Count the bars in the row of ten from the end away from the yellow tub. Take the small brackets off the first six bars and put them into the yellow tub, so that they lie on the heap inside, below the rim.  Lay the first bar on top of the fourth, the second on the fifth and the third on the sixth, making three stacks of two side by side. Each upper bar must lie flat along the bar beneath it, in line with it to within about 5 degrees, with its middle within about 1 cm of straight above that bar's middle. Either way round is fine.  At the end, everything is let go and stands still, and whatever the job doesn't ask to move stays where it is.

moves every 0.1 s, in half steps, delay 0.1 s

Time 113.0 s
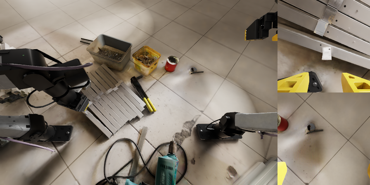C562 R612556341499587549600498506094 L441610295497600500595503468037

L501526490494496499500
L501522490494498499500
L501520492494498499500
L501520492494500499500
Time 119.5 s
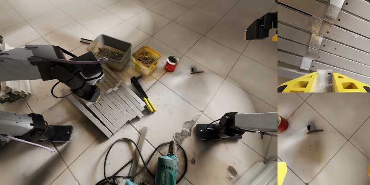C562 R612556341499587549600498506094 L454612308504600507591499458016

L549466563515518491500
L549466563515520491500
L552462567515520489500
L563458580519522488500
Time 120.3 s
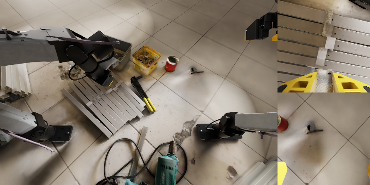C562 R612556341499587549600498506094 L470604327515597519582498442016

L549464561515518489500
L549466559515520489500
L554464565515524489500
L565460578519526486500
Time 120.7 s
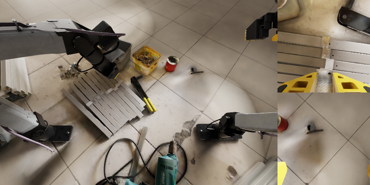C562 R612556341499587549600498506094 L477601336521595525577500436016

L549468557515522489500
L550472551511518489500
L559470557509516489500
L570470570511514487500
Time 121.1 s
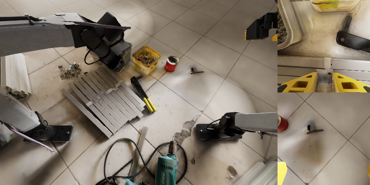C562 R612556341499587549600498506094 L484598345526592529571502430016

L574474573509510487500
L574478571509508487500
L572480569507506487500
L554482553505506488500
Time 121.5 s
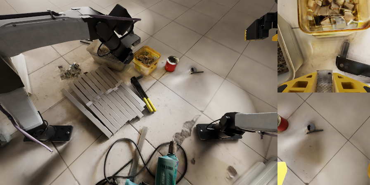C562 R612556341499587549600498506094 L494597354530589533570503428016

L546484546505504490500
L541484540505504490500
L541486538505504490500
L535490533503504492500
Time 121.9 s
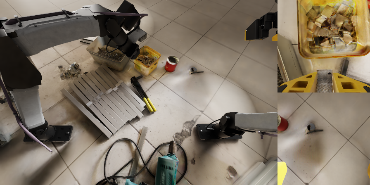C562 R612556341499587549600498506094 L500596361534587535569502428016

L532490529503504492500
L526490524503504492500
L522490522501504494500
L522488522501504494500
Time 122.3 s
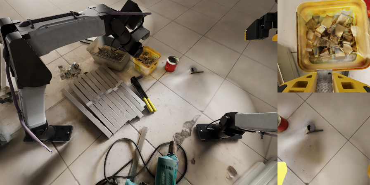C562 R612556341499587549600498506094 L504597364535586536569502428016

L522490522501504494500
L522492522503504492500
L517492518501504494500
L513490515501504494500
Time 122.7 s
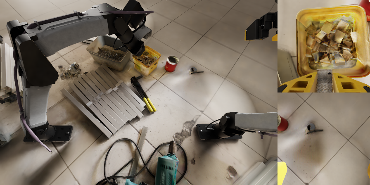C562 R612556341499587549600498506094 L506597366535586537569502428016

L511488513501504494500
L509490511501504494500
L509492509501504494500
L507492509500504496500
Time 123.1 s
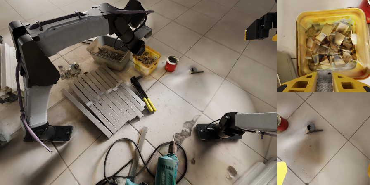C562 R612556341499587549600498506094 L507596366536586537569502428016

L507494509
L504496504
hold
hold
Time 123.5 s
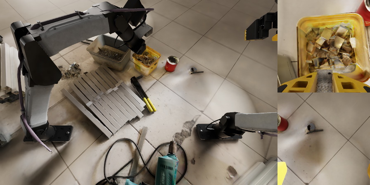C562 R612556341499587549600498506094 L508595368538585537568501427016

hold
hold
L523514514502502496500
L544528526505502494500
L555538531505504492500
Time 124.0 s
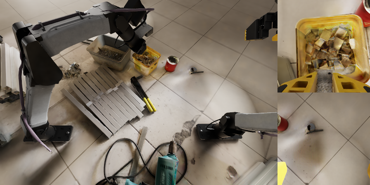C562 R612556341499587549600498506094 L509596369539584537568501427016

L542532520
L533524511
L529516509505502494500
L527516508505502494500
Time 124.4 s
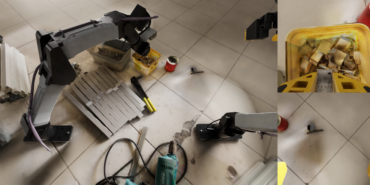C562 R612556341499587549600498506094 L515603373541583538567500426016

L522522506
L518524504
L518518504
L518510504
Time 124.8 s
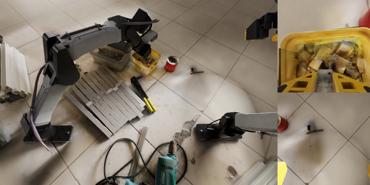C562 R612556341499587549600498506094 L517608375541583538567500426016

L518506504
L518508504
L516508501
L514504499
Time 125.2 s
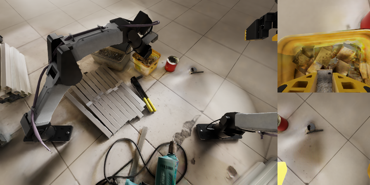C562 R612556341499587549600498506094 L518609376541583538567500426016

L512498497
L512494497
L512494497
L512496497
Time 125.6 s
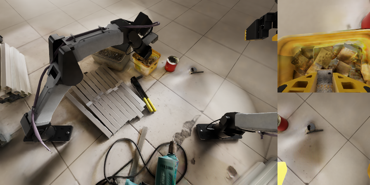C562 R612556341499587549600498506094 L518610376541583538567500426016

L510498497
L508500495
L507502495
L504502496
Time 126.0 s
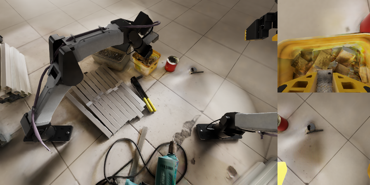C562 R612556341499587549600498506094 L519609376542582539567500426016

hold
hold
hold
L498500500502500498520
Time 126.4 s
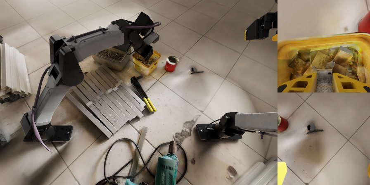C562 R612556341499587549600498506094 L519609376542582538567500426016

L498500500502500500520
L492506495498500502512
L490502495
L492500495
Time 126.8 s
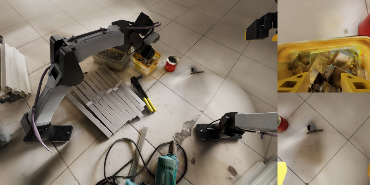C562 R612556341499587549600498506094 L520610376543581539567500426036

L494496497
L489442491505500494500
L483388486511500489500
L463388469505498494500
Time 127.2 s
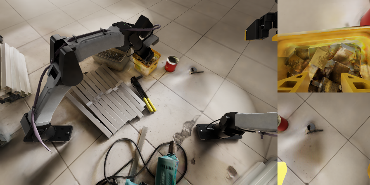C562 R612556341499587549600498506094 L518611375542583538567500426036

L448402455500498500500
L438440446493496507500
L459474464493498507500
L457490464493496507500
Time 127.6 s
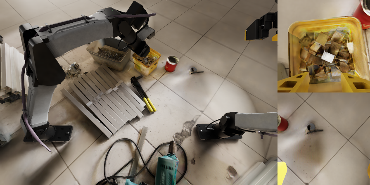C562 R612556341499587549600498506094 L510598368540584536567500426036

L450494457491496509500
L436484446489496511500
L453470460496496504500
L453470460498496504500
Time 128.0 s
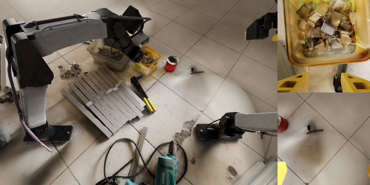C562 R612556341499587549600498506094 L501601359532590529567500426036

L446480453493496505500
L438490446491496509500
L451488460493496507500
L453490460495496506500
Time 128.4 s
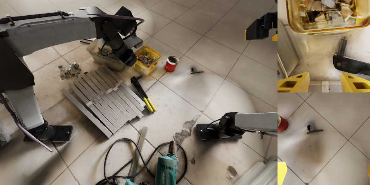C562 R612556341499587549600498506094 L493600352527593524568500427036

L448494453493496507500
L437500444491494509500
L453494460495496506500
L453498460495496506500
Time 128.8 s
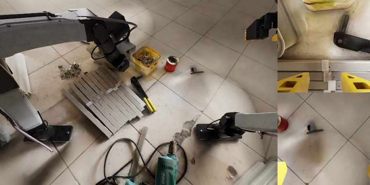C562 R612556341499587549600498506094 L484602343521596519569499427036

L448504453493496507500
L439512444491496511500
L453504460495496508500
L455506460495496506500
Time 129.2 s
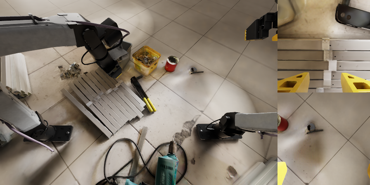C562 R612556341499587549600498506094 L474604334515598513570499428036

L450512453495496508500
L440516447493496509500
L455510460495496508500
L453512460495496506500
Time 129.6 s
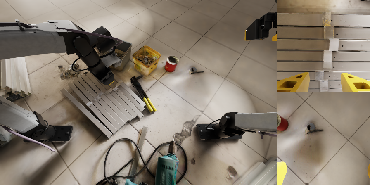C562 R612556341499587549600498506094 L466607327511599509570499429036

L450516455495496508500
L440518447493496509500
L459510464495496506500
L457512462495496508500
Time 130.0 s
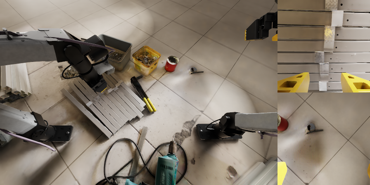C562 R612556341499587549600498506094 L458610319506600505571499430036

L452518458495496508500
L455516460495498508500
L455518460493498509500
L453522460493498509500
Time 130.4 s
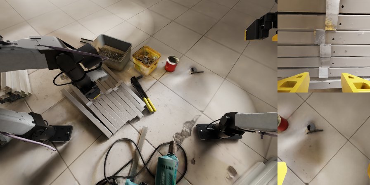C562 R612556341499587549600498506094 L450613312502600501572499430036

L450530455491496511500
L455532460491496511500
L472522475493496507500
L481524484497498506500
